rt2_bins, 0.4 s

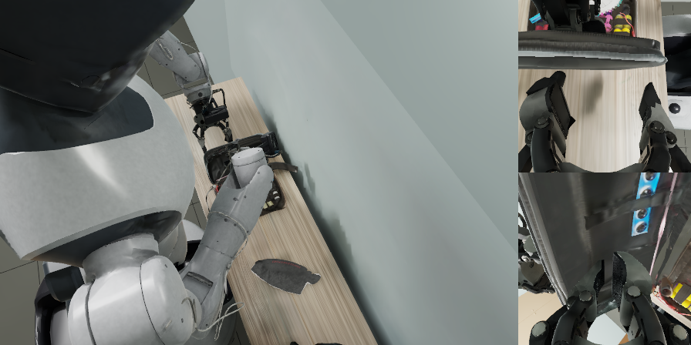R 254 178 89, 0 68 -74, 2 -74 -68, 7. L 223 220 93, 2 -82 -57, -100 -2 -1, 69. Camera 124 -352 982, 18 44 -88, 93 -38 0

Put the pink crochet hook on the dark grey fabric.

0 127 108 125 123 125 131 241 127 129 127 128 129 128 109
